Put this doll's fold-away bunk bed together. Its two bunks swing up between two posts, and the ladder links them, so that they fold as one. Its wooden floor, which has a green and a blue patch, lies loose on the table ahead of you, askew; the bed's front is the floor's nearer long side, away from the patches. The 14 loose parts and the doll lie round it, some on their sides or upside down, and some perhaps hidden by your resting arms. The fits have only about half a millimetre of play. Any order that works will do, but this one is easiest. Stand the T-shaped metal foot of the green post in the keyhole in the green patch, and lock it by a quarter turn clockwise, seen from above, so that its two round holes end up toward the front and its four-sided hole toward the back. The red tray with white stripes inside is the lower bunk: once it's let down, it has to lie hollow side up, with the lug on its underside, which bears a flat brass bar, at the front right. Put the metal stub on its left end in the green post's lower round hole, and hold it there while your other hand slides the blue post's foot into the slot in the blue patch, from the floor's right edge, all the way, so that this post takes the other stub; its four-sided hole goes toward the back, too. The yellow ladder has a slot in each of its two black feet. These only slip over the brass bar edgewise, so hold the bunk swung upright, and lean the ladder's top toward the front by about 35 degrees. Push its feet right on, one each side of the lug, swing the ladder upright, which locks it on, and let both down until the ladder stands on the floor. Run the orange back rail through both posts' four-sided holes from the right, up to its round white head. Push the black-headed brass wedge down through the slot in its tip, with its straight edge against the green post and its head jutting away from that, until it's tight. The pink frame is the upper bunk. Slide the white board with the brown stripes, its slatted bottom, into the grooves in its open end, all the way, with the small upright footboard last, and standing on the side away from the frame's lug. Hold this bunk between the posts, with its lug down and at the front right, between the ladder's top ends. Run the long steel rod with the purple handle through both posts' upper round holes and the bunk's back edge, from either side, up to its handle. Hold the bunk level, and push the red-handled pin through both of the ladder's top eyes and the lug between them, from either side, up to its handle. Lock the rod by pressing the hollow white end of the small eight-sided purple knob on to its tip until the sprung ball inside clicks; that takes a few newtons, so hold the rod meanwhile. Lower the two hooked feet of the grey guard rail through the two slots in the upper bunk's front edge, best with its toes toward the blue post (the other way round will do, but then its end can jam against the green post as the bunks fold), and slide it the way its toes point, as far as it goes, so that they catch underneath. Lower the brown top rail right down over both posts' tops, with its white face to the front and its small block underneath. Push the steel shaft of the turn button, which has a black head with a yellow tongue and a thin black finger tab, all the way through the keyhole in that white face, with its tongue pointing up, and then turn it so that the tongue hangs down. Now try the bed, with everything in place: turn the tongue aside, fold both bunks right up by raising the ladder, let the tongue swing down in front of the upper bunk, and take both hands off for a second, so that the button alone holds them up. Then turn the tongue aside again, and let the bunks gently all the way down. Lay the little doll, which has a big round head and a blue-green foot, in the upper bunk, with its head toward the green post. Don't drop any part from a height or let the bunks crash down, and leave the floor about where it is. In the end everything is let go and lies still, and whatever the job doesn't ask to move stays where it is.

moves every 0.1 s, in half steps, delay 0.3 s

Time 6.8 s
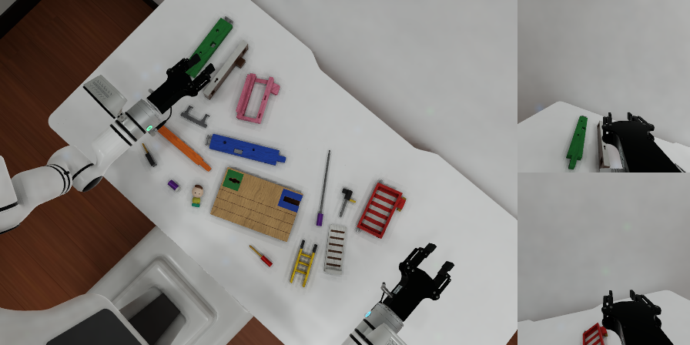C583 R588669233568504573572516432046e514616165 L469676333569509572569462439046e406620253

R495498486
R497498487
R495498486
R496500491
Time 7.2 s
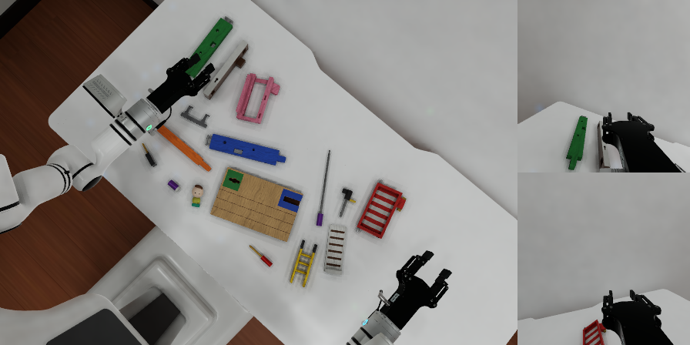C583 R586668229568504573571516432046e518614164 L469676333569509572569462438046e406619253

R499502496
hold
hold
hold
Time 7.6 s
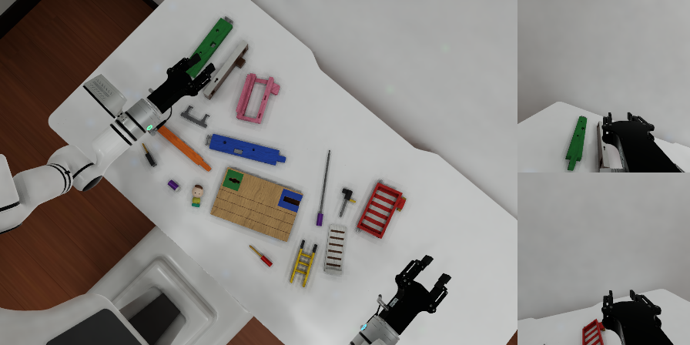C583 R586668228569504573571516432046e520613164 L470675333569509572569462438046e406619253

hold
L497500503502500501500e499500502
L489500511503498505500e501498504
L476500520508498508500e499496510
L461498531511496513500e500494516
L451500536512496518500e502492521
